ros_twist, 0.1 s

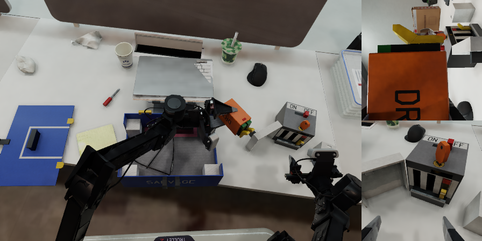R 262 -422 128, 89 -1 -45, -1 -100 0, 64. L 379 -188 210, 4 -100 0, -1 0 -100, 68. Camera 4 8 850, 49 -5 -87, -4 -100 4

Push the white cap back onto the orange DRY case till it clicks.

right_twist: {linear: {x: -0.007, y: -0.115, z: -0.056}, angular: {x: -0.02, y: 0.07, z: -0.39}}
right_gripper: {position: 0.072}
left_twist: {linear: {x: 0.000, y: 0.000, z: 0.000}, angular: {x: 0.00, y: 0.00, z: 0.00}}
left_gripper: {position: 0.027}
